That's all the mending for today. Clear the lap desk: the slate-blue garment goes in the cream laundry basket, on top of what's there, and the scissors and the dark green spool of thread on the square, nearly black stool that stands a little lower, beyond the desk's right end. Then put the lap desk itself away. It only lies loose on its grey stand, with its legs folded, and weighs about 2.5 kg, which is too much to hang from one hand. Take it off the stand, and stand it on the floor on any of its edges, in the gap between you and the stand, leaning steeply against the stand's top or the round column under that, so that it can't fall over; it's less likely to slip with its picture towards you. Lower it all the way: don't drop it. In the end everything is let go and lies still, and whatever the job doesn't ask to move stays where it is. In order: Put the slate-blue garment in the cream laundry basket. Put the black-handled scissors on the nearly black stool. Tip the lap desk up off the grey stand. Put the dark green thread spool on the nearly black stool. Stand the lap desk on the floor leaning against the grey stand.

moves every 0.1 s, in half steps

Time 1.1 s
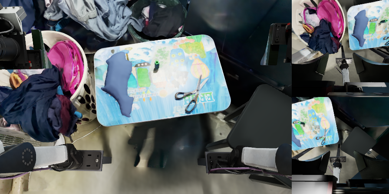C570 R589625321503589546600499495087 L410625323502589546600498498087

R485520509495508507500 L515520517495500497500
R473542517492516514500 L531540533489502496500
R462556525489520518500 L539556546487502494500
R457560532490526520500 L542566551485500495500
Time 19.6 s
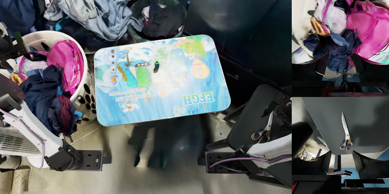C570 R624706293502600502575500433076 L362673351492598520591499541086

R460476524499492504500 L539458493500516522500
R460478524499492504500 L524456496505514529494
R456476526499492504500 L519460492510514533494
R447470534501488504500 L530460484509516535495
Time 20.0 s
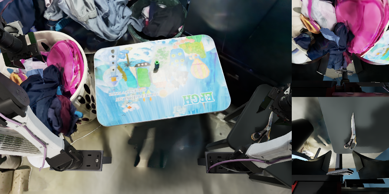C570 R619703298503600504579500439076 L375671349493598520595501532081

R458476526500492502500 L511458496511512535500
R457476522500492502500 L514458499513514536500
R453476521499492504500 L515468491513514536500
R444472527499488504500 L527476479511516537500
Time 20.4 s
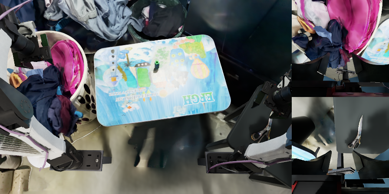C570 R613700303503600506584501445076 L386669346489596524597506522080

R457476520499490504500 L508470490512512534500
R457476518501492504495 L510472500514514534494
R452476515501490504495 L513480502512514534493
R441470521500486502500 L527490493509518535500
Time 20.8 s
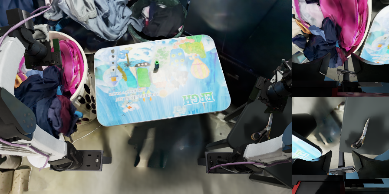C570 R607697307503600508587502451072 L395669344486595528599510514075

R452476515498490502500 L514484499508514533500
R454476517499490504500 L513482502510514533500
R454476517499490504500 L515484503512514534500
R443472523500486502500 L528492495511516535500
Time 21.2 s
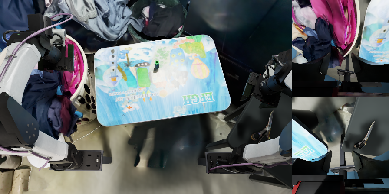C570 R599693311502600510591502460072 L407672341484594529599517500074

R454478517500490502500 L515486503510512531500
R456476516500490502500 L515486505512510532495
R455476519500490502500 L515488505514510534495
R448472524500486502500 L528494495513514536500
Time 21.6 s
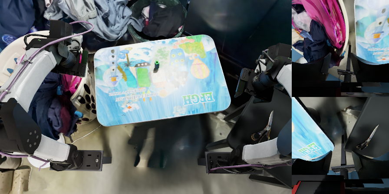C570 R592690315501599512595503468072 L418675338482594530597523488070

R457476518500488502500 L517486503514512530500
R459476518500488502500 L515484505516510530500
R455476521500488502500 L517484505516512532500
R446472528500482502500 L530490498517516536500
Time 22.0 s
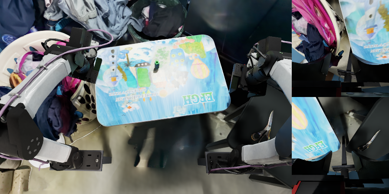C570 R587687319500599514597503475072 L426677335480592532593528478070

R439472534502480502495 L544490494517522536500
R441478533500480502495 L540490495519520535500
R444486529496482503500 L530486498521518535500
R440490529494482501500 L532484498523518534495
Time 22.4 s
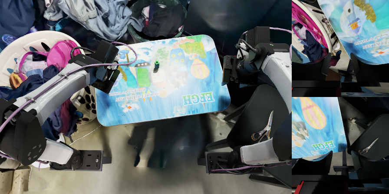C570 R577680327498598521599504489068 L441681329477590537584537460069

R439496532494480501500 L536486495525520534495
R444502527492482501500 L530486498524518532500
R442502529494482499500 L529488495524518532500
R441502533494480499500 L531488494527520534500
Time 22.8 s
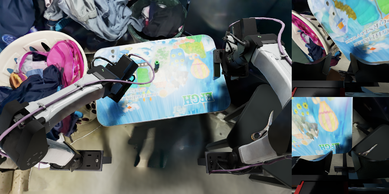C570 R567677334495597523600505501068 L451682323476587544573546450065

R445504531494482499500 L526488495526518532500
R441506533493480497500 L529492491526520532500
R439508536493480497500 L530494488529522533500
R447512530493482497500 L520494496528518531500
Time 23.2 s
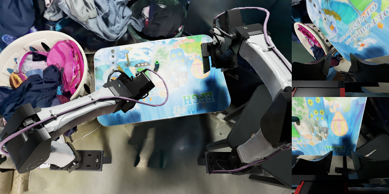C570 R557674341493597525599505511068 L461683316477582552560554441065

R442514529495478497500 L524494489530520531495
R438516528495476495500 L528490487534522530495
R446516526495480495500 L519488494533518526500
R438520526497478494495 L524488489535522526500
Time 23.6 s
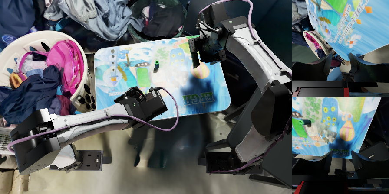C570 R547672346490596526597504522067 L469685308480578560546561436061

R435522524497478494495 L526486487539522523500
R447522522497480494500 L520484496539518521500
R437524524497478493500 L524486487539522521500
R433526525497478493500 L524484485542524521500
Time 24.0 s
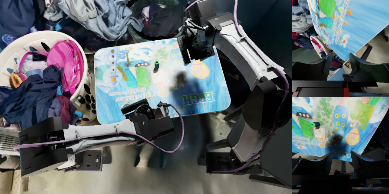C570 R539672349487595527595504531064 L474686301485573567535567435061

R443528521497480493500 L517482495540518519500
R436534516497478493500 L522484488544522516494
R433534512497478493500 L526484485546524516494
R442534515497482493500 L519482492545520514500
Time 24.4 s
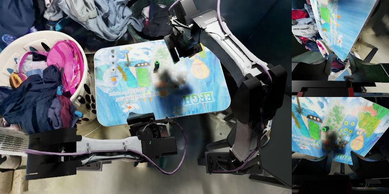C570 R526672353484595528591503542064 L480688293493564576520576438056

R435540512499480492500 L524484485547524512500
R431544511499480492500 L524486485550524509500
R443544511499484492500 L519484494548520507500
R437554512499484492500 L520500496552520507500
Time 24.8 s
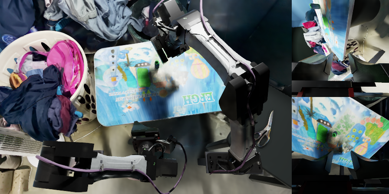C570 R516673354481594528587503550064 L483691286500557582510582443056

R441560513499486492500 L519506503556516504500
R450558515499488492500 L516506509554514504500
R462560513499492492500 L511508516551510503500
R474558515499496492500 L509502525546508497500
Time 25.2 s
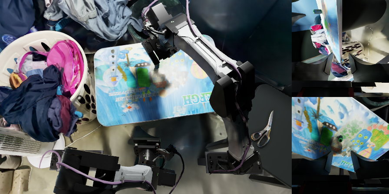C570 R507677355480594526583502556064 L484699283505545589503589455056

R479556518499498492500 L507500529544506498500
R481554520501498494500 L505496529542506498500
R483552517501498494500 L509490525540506499500
R484550515501498494500 L508486523536508499500
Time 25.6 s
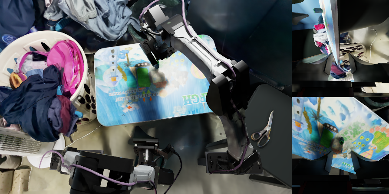C570 R505680356480595526583502556064 L483703284504537593504593462056

R483548517501500494500 L510484521535508500500
R481548520501500494500 L512484520535508500500
R481548520503500493500 L508486521535508502500
R484546515501500494500 L510484521533508504500
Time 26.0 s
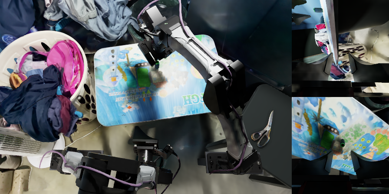C570 R504682356480595525582502557064 L482706285505534594504594466056

R490544512501500494500 L513476518531508502500
R492540514 L515470517529508501500
R494538513 L517468515527508501500
R494538513 L517468515527508501500
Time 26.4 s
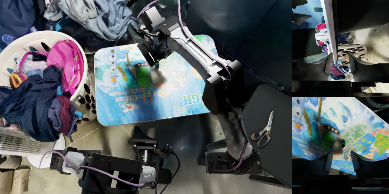C570 R503683356480595525582502557064 L482707285505532595504595468056

R494538513 L517468515527508501500
R494534513 L517468515527508503500
R494520511 L517468515525506502500
R494504509 L514470512521506502500
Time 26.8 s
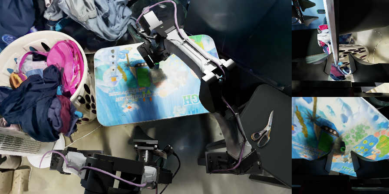C570 R503688357483596524582500557064 L483707286506528596504596472056

R496492509 L508472511517506503500
R497492505 L501478508513504504500
L499484506509502504500
L497490505505502505500
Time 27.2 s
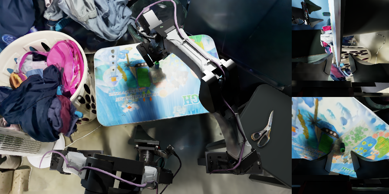C570 R502687358482595526582500557064 L485704286509522597504597478056

L496494503
L496498501
L496500501
L494500501
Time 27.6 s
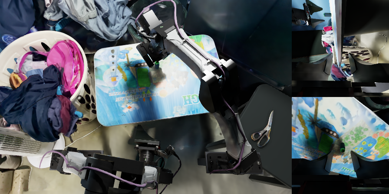C570 R502687358482595526582500557064 L485703287509521597503598479056

L496500501
L496502501
hold
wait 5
R504514497498500498500 L498500523
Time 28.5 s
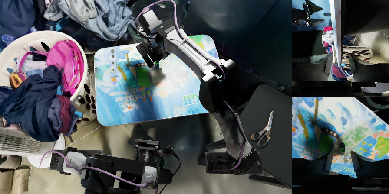C570 R502687358482595526582500557064 L484703287509521597501598479056

R506528497495500497500 L496500542
R506530497495500497500 L501498540
R506536499495502497500 L525494536499502486500
R506544501493502495500 L538494528501504482500
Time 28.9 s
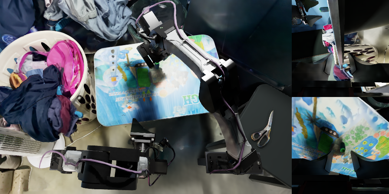C570 R503689358483595525582500557064 L479704294505522597495598478056

R506548501493502495500 L534492528501504484500
R507546503493500495500 L532490520501504484500
R507544503493500495500 L534488516501504482500
R507542505495502497500 L533488514500504480500
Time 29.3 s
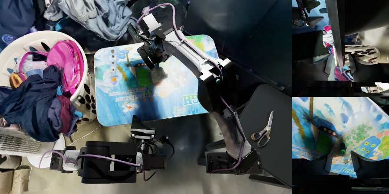C570 R503692357485596523582500557064 L479704297506521598493598479056

R507540505495502497500 L530488517500502480500
R507540505495502497500 L526490518498502480500
R509544504493502495500 L528490517499502482500
R511548502493502495500 L528492517499504482500
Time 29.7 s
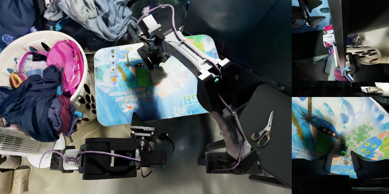C570 R503694357485596522582500557064 L479704300505520598494598480056

R509542504493502495460 L528494511497504482460
R507530505495502497460 L525496505497504482460
R507526505498502498460 L527498501497504482460
R507522507498502498475 L525492502499502484478
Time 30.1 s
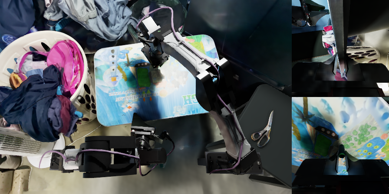C570 R503696357486597521582500557020 L479704301506521597496598479023

R507520507498502498480 L525492502499502486478
R507520505498502498480 L525492502499502486478
R505520503498500498480 L524492500499502486490
R503520504 L524492500499502486490
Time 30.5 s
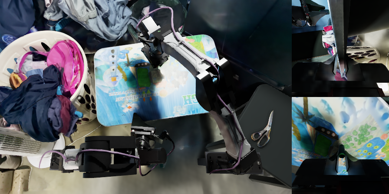C570 R503696357486597521582500557020 L479704301506521597496598479023

R503518504 L522492500499502486490
R502518502 L523492502499502486490
R504518499 L523492502499502486490
R506518499 L522492500500502488490
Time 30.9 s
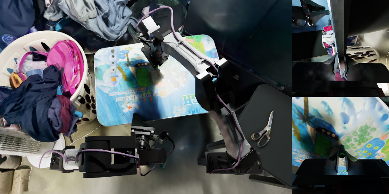C570 R503696357486597521582500557020 L479704301507522597497598479023

R506518499 L522492500500502488490
R506518499 L522492500500502488490
R506518499 L522492500500502488490
R506472499500500500490 L523492502500502488490
R506426499 L523492502500502488490
R529404491502500502490 L522492500500502488490
R555392478 L520492500500502490490
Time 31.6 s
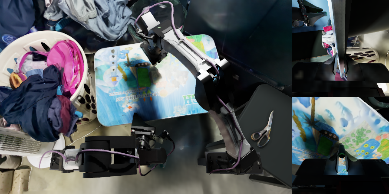C570 R503692359485596523583500556020 L480704301507522597498598479023

R586418458 L520492500501502492490
R599422453 L520492500501502492490
R596424456505496503490 L520492500501502492490
R559428477512494508490 L520492500501502492490
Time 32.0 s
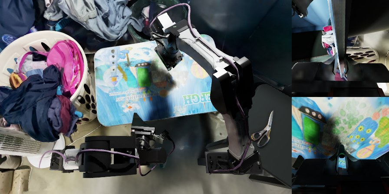C570 R519689351491598517585499553020 L480704301507522597498598479022

R550434485514492510490 L520492500501502492490
R552442484514492512490 L520492500501502492490
R568448471510492510490 L520492500501502492490
R554444482512492510490 L520492500501502492490
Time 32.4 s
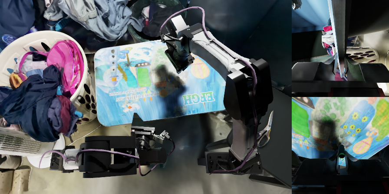C570 R530688347491598517585499553020 L480704301507522597498598479022

R552440486514492510490 L520492500501502492490
R554444482514490512490 L520492500501502492490
R567450469512490510490 L520492500501502492490
R551448478512492510490 L520492500501502492490
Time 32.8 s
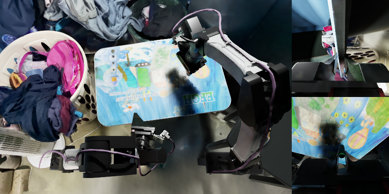C570 R541687343490598517585499553020 L480704301507522597498598479022

R552448482512492510490 L520492500501502492490
R553452480512490510490 L520492500501502492490
R567458465510490508490 L520492500501502492490
R552456474510492508490 L520492500501502492490
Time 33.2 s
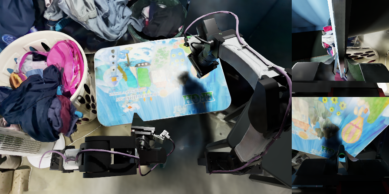C570 R551686340489598517585500553020 L480704301507522597498598479022

R552454476512490508490 L520492500501502492490
R554456474512488508490 L520492500501502492490
R568462463509488506490 L520492500501502492490
R552460472511490506490 L520492500501502492490
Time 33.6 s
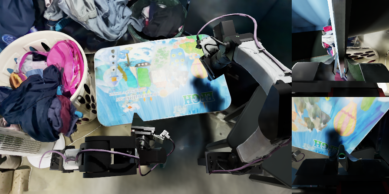C570 R560685337489598517585501553020 L480704301507522597498598479022

R552462472511490506490 L520492500501502492490
R553464468509488506490 L520492500501502492490
R564466462509488506490 L520492500501502492490
R551464470509490506490 L520492500501502492490
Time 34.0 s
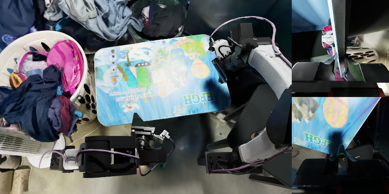C570 R573685333488598518585501552020 L480704301507522597498598479022

R551464466509490504490 L518492501501502492490
R552466462507488505490 L520492500501502492490
R563470454505488505490 L518492501501502492490
R550470460505490505490 L518492501501502492490
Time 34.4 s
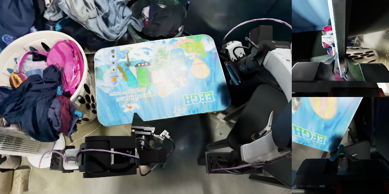C570 R585684331489597520586499551020 L480704301507522597498598479022

R547472455505488505490 L518492501501502492490
R547474448503486506490 L518492501501502492490
R556476443503486506490 L518492501501502492490
R540474452503490506490 L518492501501502492490
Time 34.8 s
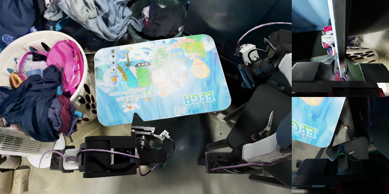C570 R596684327489597521586499551020 L480704301507522597498598479022

R535480449501488506490 L518492501501502492490
R537482446501486506490 L518492501501502492490
R548486440501486506490 L518492501501502492490
R535484449501490506490 L518492501501502492490
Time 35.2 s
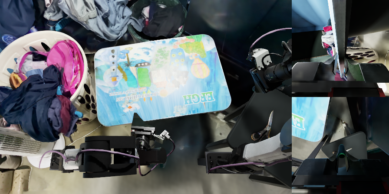C570 R607685322489597521586498551020 L480704301507522597498598479022

R529490450501488506490 L518492501501502492490
R529496450501486508490 L518492501501502492490
R540504444499488508490 L518492501501502492490
R529500450499490508490 L518492501501502492490
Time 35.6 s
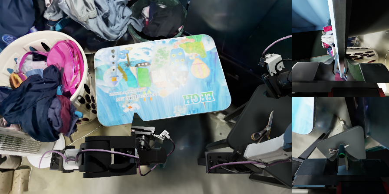C570 R616686318490597522585497552020 L480704301507522597499598479022

R524510453498488511490 L518492501501502492490
R526516452498486511490 L518492501501502494490
R535524449498488511490 L518492501501502494490
R525514457500490510490 L518492501501502492490
